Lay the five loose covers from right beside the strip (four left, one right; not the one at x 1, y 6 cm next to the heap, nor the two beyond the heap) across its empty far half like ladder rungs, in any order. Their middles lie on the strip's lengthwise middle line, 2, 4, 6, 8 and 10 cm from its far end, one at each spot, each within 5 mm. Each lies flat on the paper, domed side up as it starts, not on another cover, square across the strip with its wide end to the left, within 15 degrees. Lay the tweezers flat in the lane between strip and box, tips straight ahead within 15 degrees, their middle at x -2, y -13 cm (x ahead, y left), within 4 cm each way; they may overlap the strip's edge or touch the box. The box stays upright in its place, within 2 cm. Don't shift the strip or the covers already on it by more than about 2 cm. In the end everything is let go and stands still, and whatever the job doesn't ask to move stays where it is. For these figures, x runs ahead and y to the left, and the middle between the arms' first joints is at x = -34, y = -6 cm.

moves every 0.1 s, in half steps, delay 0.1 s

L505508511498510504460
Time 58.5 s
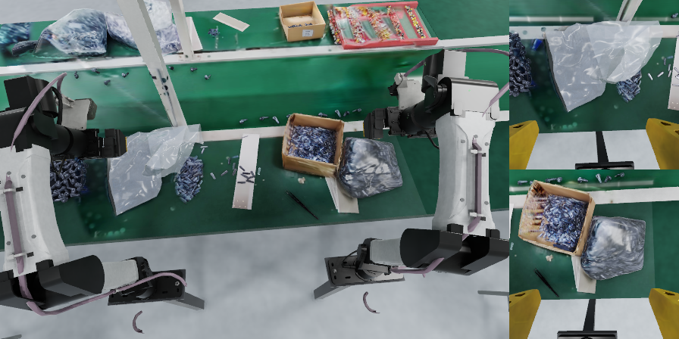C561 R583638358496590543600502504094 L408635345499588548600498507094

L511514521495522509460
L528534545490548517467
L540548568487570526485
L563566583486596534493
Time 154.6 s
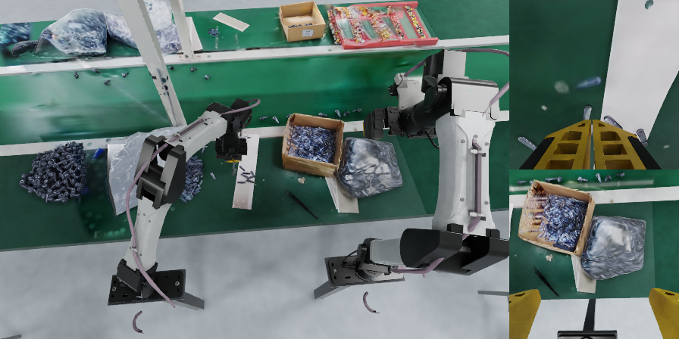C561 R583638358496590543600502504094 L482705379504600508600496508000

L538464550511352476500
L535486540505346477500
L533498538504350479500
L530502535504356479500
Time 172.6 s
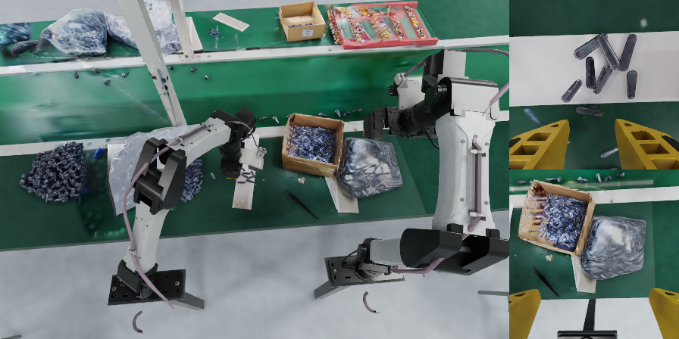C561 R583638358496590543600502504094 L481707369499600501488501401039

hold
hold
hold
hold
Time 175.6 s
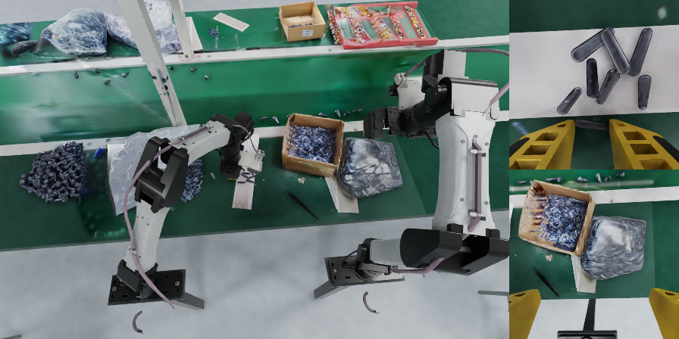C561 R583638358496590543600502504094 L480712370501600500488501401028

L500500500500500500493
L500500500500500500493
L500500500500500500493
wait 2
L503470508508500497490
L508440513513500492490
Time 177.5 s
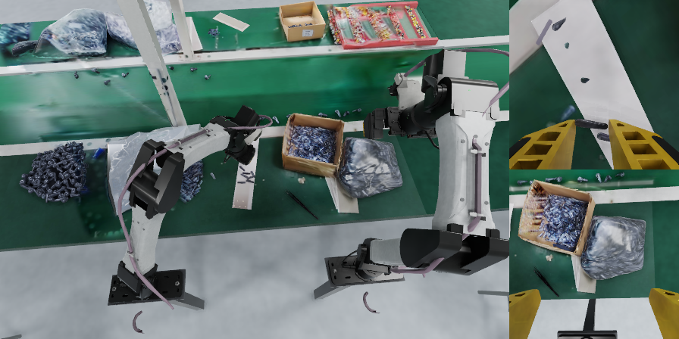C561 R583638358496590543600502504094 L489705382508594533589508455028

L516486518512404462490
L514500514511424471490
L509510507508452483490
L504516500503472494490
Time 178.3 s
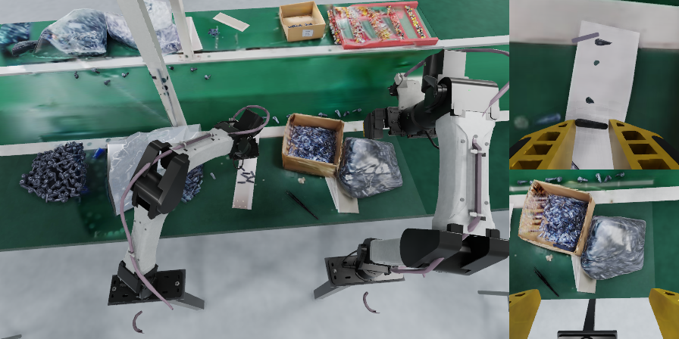C561 R583638358496590543600502504094 L491707386508590542599487509028

L506496497
L506496497
L504496498
L502496500
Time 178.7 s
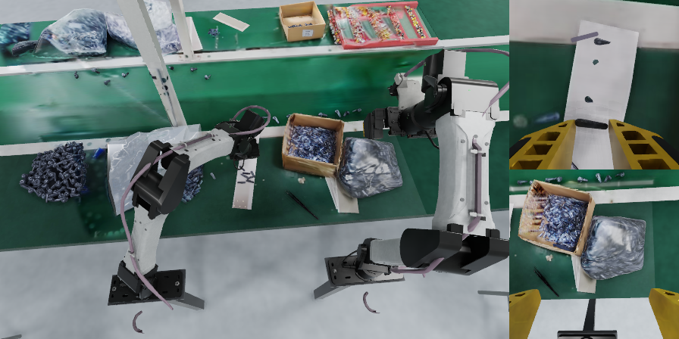C561 R583638358496590543600502504094 L492707386507590543599488509028

hold
hold
hold
hold
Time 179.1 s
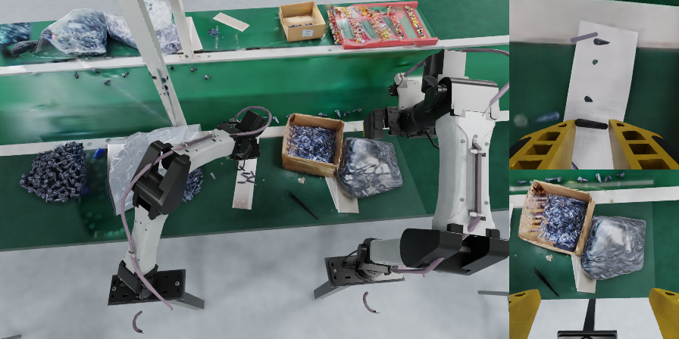C561 R583638358496590543600502504094 L492707386506590544599489509028

hold
L504502500
L506508497
L508514497
L507522495
L503526494498500502490
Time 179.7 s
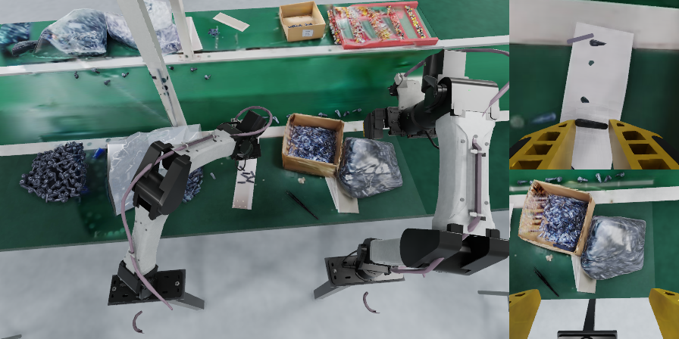C561 R583638358496590543600502504094 L493707386507589545599488508028

L499526492
L497518494
L498512496
L498510498
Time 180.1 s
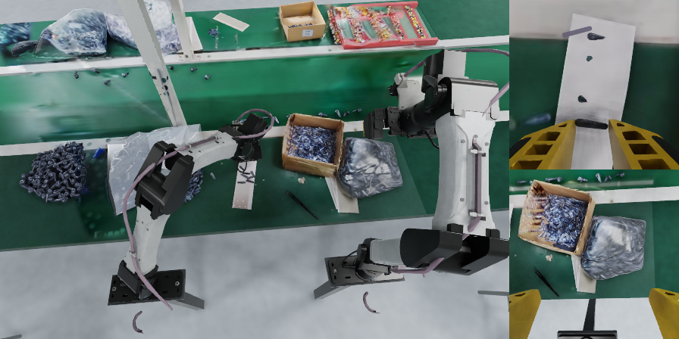C561 R583638358496590543600502504094 L493709386506589544599489508028

L498510498
L498510496
L498508496
hold
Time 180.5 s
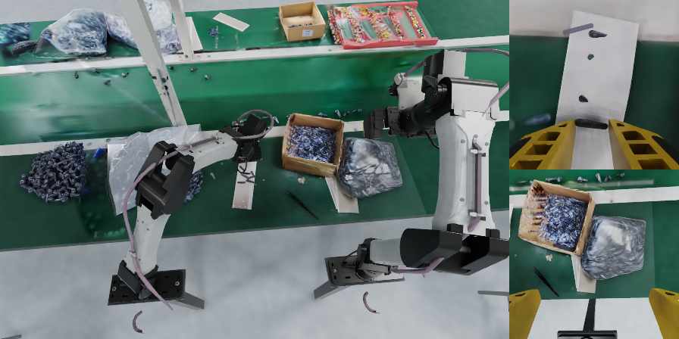C561 R583638358496590543600502504094 L493710385506590544599490509028

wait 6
L500502500
hold
hold
hold
hold
R491512505498496500460 L500500500500500500514
R481524510496492500460 L500500498500500500512
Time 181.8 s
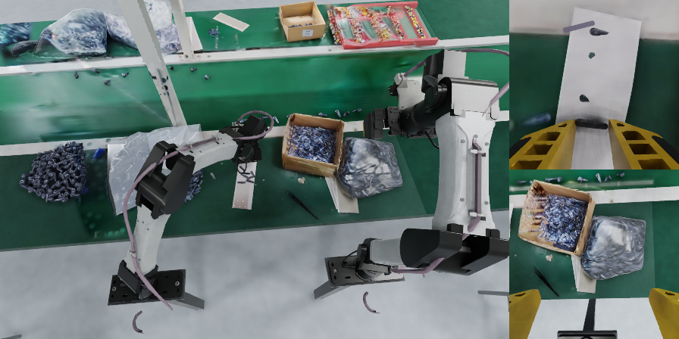C561 R583638358496590543600502504083 L493710385506590544599490509030

R458554517488482499479 L500500500500500500507
R438580522482476498500
R420608518475470495500 L503470506506500497500
R413622511473466493500 L507444509511500493500
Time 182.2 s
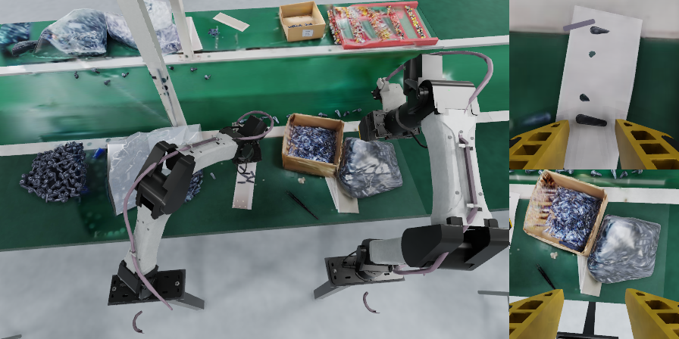C561 R575646361491592539599503516052 L493711385505590544599490509039

R409628495472466489500 L501416512515500490500
R409630483474466487500 L497388512517500488500
R413630466474466485500 L458368505515500490500
R420630455474466485500 L419364496509500495500
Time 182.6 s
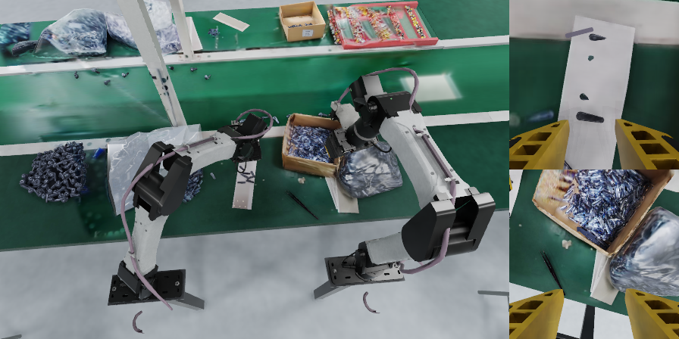C561 R558666360488596524593503538052 L493706385507589546599488508039

R428626442476466483500 L376382475498500502500
R435622433477466481500 L349402464489500507500
R451612427481470480500 L346422442483502506500
R463602428484472482500 L354430429482506504500
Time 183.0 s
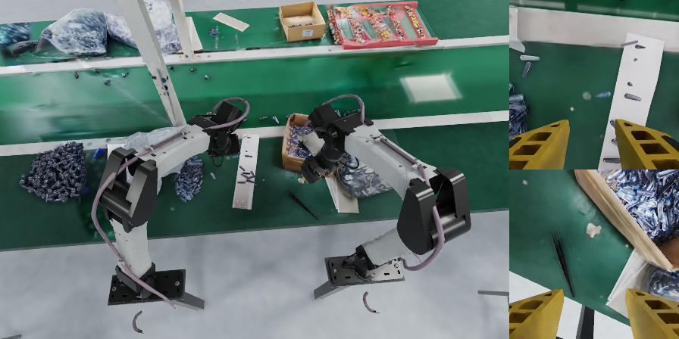C561 R544686351491599509582502557052 L472692380500591541599494514039

R478588436486478482500 L369436413482508502500
R487576445488482483500 L377440404482510500500
R497556462490490485500 L391448398483508496500
R505538475493496489500 L403454395483508494500
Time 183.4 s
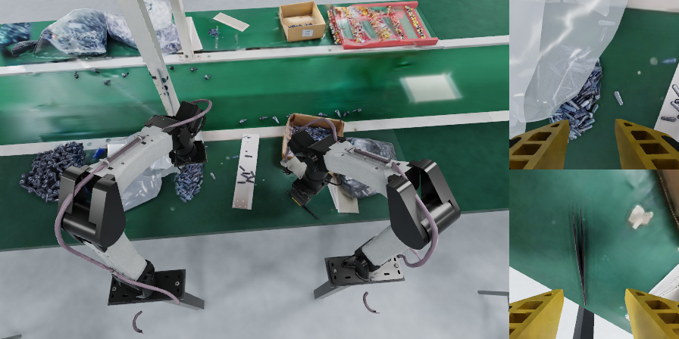C561 R539700341497600501573501568052 L448685364494596527599501516039

R506522487497500492500 L424464403485508492500
R507516491499500494500 L441472413487508492500
R505512493 L466484436489508491500
R505510493 L480492452491508491500
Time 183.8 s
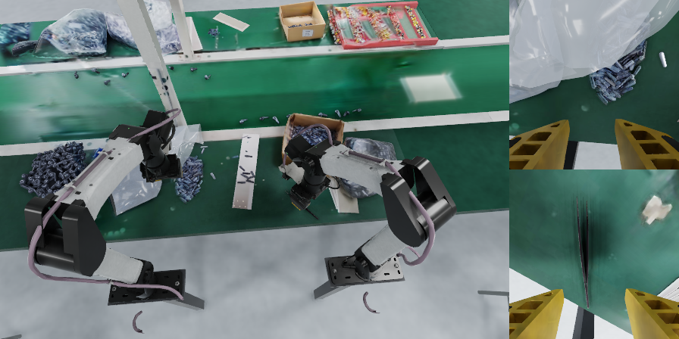C561 R539702340499600499572501569052 L433682349493599515598504517039

R505510495 L493492475495508491500
R505510493 L498488484499506492500
R505508495 L503482492503504492500
R504506498 L503482492503504492500
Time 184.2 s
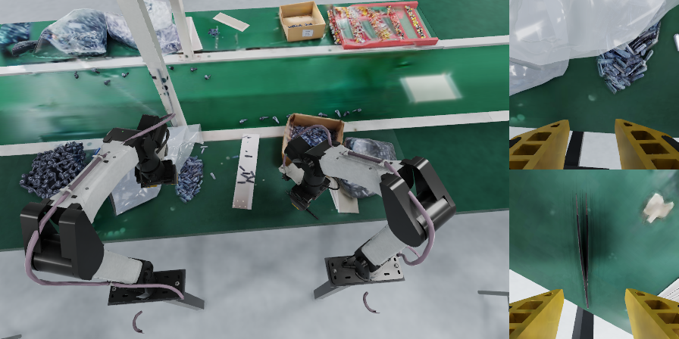C561 R539703339500600499572500569052 L431683345494599511599504515039

L503482492503504492500
L503482494505504493500
L502486496505502493500
L502492498
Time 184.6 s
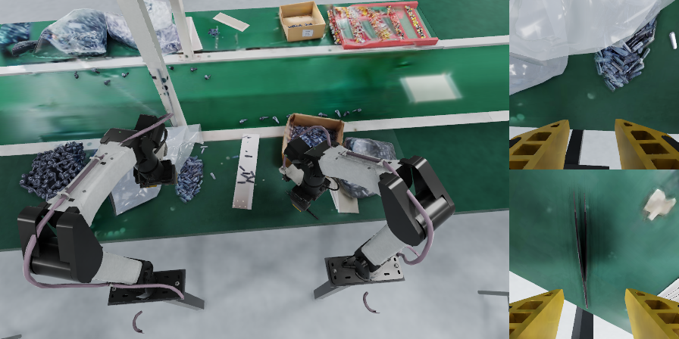C561 R540703339502600499572499569052 L431681344496599512599502514039

hold
hold
hold
hold
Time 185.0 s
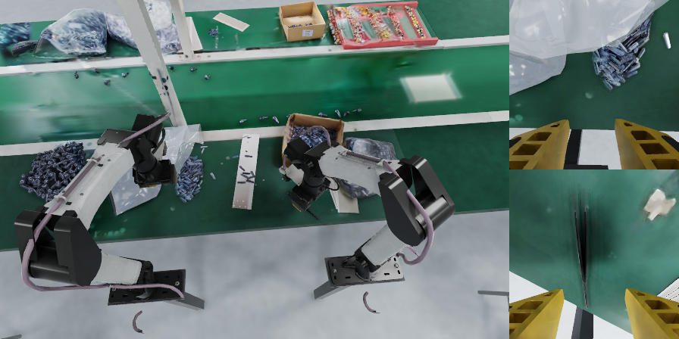C561 R540703339502600499572499569052 L432680344498599513599500513039

hold
R496502497
R491506493500502500500
R489512491
R491516491
R495522493498504500500
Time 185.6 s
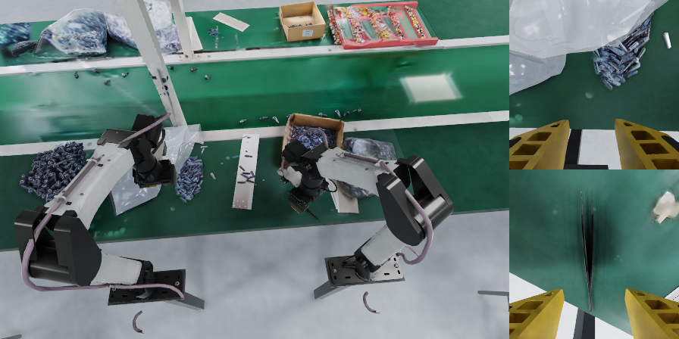C561 R538705338501600500572499569052 L432680344498599513599500513039

R497524494
R500526496
R500524496
R500518498
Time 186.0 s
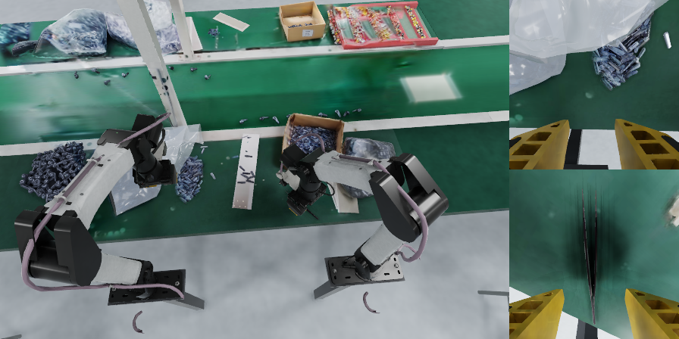C561 R538709338501600499573499568052 L432680344498599513599500513039

R500514498
R498508498
hold
hold
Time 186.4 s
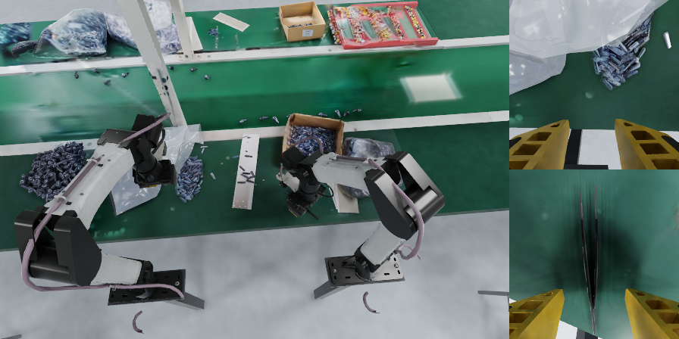C561 R538711337502600499573499568052 L432680344498599513599500513039

hold
hold
R500500500500502500460
R500498500500502500460
R500498500500500500469
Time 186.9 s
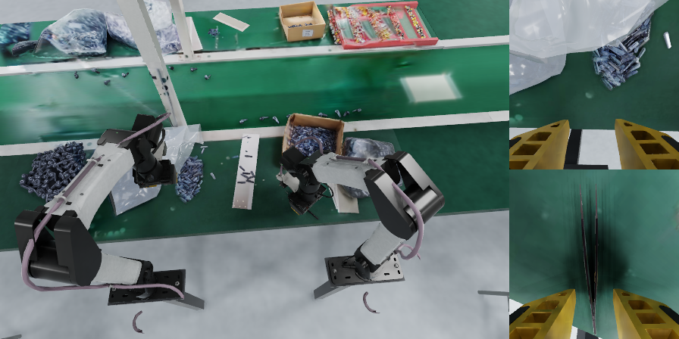C561 R538711337502600499574499568022 L432680344498599513599500513039

R500500500500500500487
hold
hold
hold
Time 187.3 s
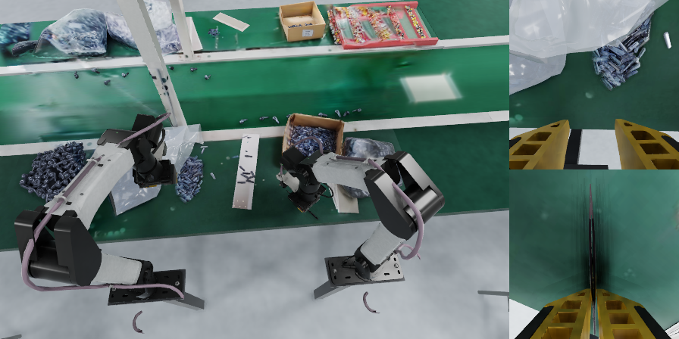C561 R538711337502600499574499568003 L432680344498599513599500513039

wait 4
R491472509511500509497
R484444520520500516497
R474428531523506519497
R466424538521514520497
R439446562505538509497
R411458583494562503497
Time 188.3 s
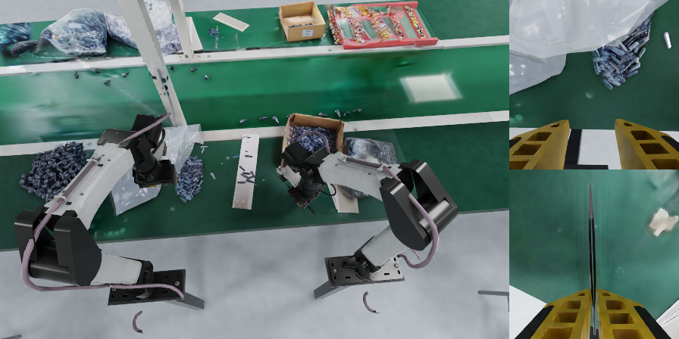C561 R535704341496600507576499565003 L432680344498599513599500513039

R391486598488580499497
R392508592485592496497
R408518576490584497497
R421522564496576498497
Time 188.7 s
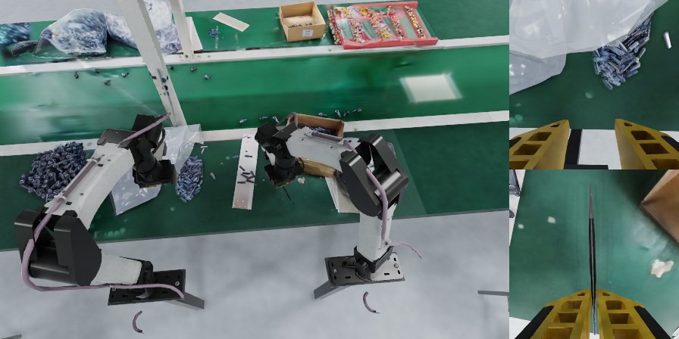C561 R518704355501600500594499535003 L432680344498599513599500513039

R453516540500552500497
R473512523502532502497
R487500512502518502497
R489492511502510504497
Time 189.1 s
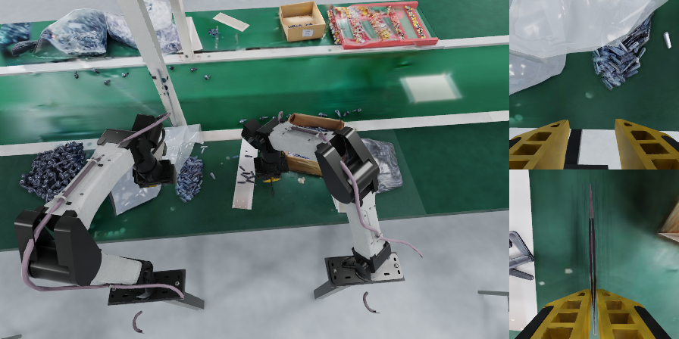C561 R512709360504600497599497511003 L432680344498599513599500513039

R489490511502506504497
R489492511
R489492511
R489490511
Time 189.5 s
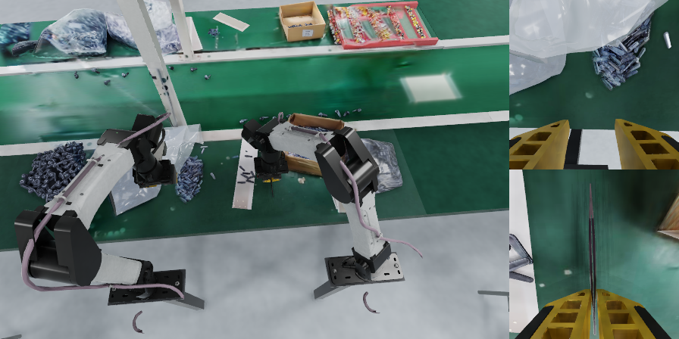C561 R512709360504600497600497508003 L432680344498599513599500513039

R491492509
R495496505
hold
hold
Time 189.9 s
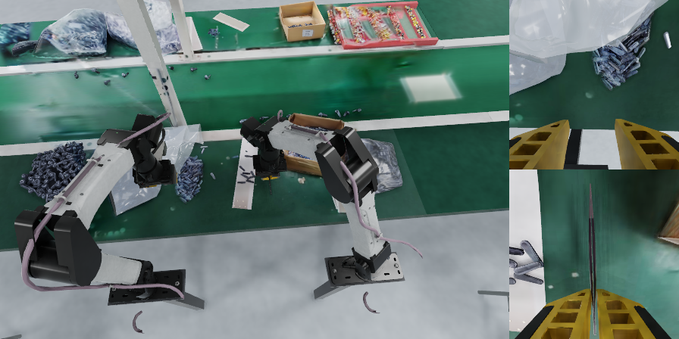C561 R510708362502600499600498507003 L432680344498599513599500513039

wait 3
R500508500
R500518500
R500524500
R502528500
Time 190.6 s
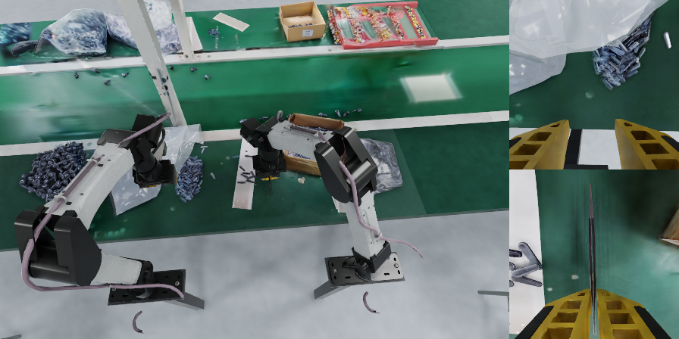C561 R510709362502600499600498507003 L432680344498599513599500513039

R505522495
R509518491
R511516489
R511516489
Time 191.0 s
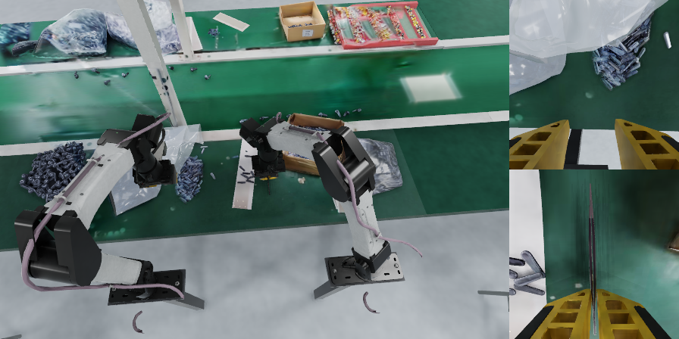C561 R509710363501600500600499507003 L432680344498599513599500513039

R509514491
R509514491
R509510493
R505508495
R502504498
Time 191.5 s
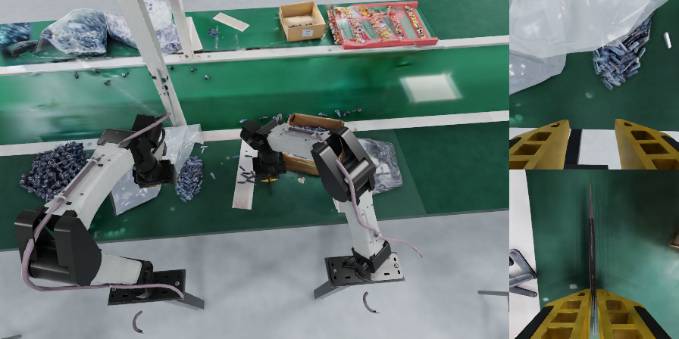C561 R510712362502600499600498507003 L432680344498599513599500513039

hold
hold
R502502500500500500523
R502502500500500500523
R502500498500500500515
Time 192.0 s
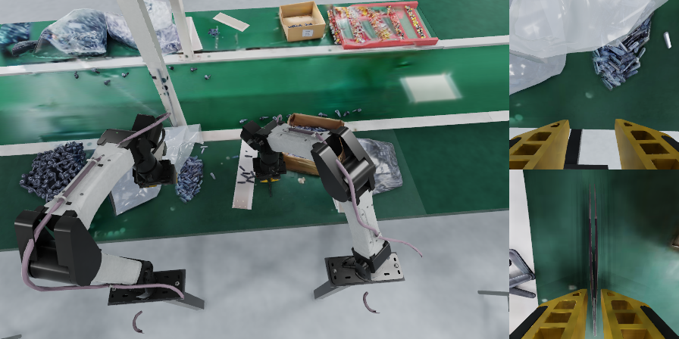C561 R510712362502600499600498507017 L432680344498599513599500513039

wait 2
R498496502
R498496502
R498496502
R493464509509500507500
R488434516516500512500
R490396513522500517500
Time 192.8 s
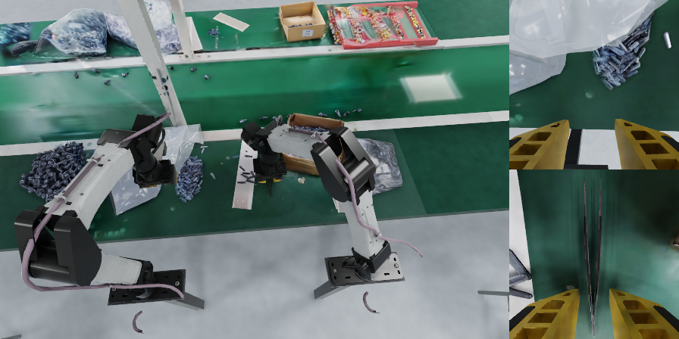C561 R511712361502600499600498507025 L432680344498599513599500513039

R493366509527500523500
R527362477524500517500
R562372444517500508500
R589402419512500499500
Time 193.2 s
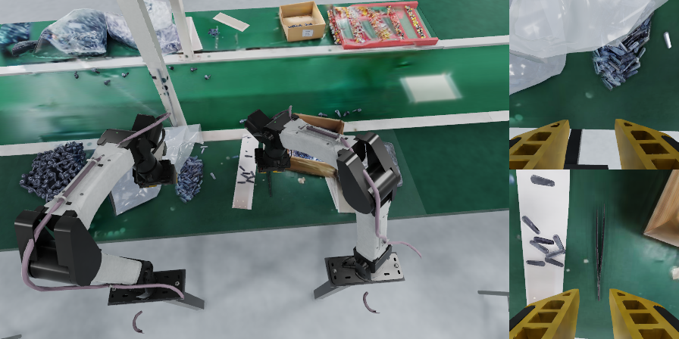C561 R512694360492599510600507507025 L432680344498599513599500513039

R600424413511500495500
R602448415509500491500
R601462417509500489500
R579486440505500487500
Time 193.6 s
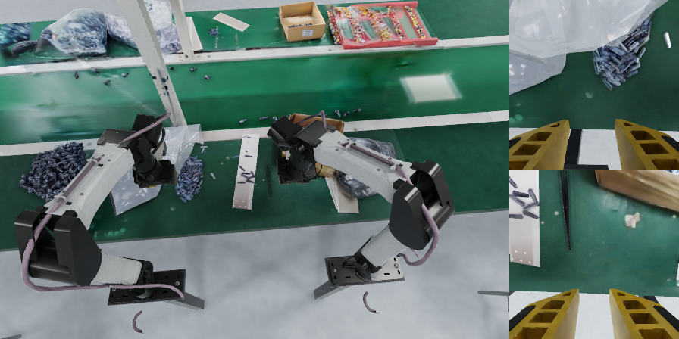C561 R527682344494599512600505507025 L432680344498599513599500513039

R563502456502500484500
R538508481501500488500
R523504491503500490500
R514494500505500495500
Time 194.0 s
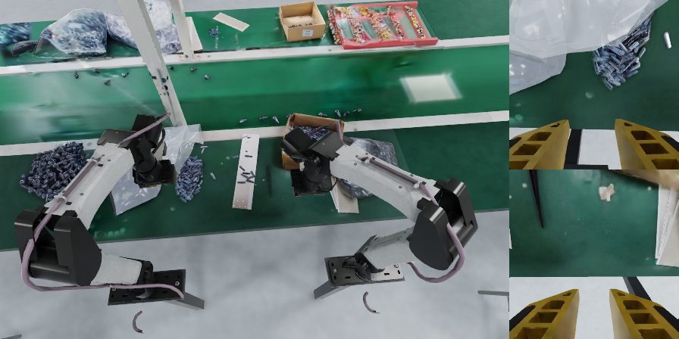C561 R535683337499599510600500507025 L432680344498599513599500513039

R512492503505500495500
R510492501505500495500
R510492501505500495500
R508492501
